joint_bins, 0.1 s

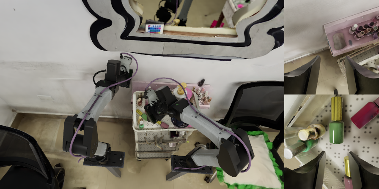R joints 40 74 52 -33 -16 -3, 204 -3 219, 24 56 -80, 76 -61 -20, 41. L joints -8 79 59 -13 10 6, 396 147 286, 79 -29 -55, -34 -94 1, 43. Camera -158 41 1016, 53 1 -85, 6 -100 2

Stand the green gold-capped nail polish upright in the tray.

131 127 121 138 131 129 116 128 128 128 128 128 128 127
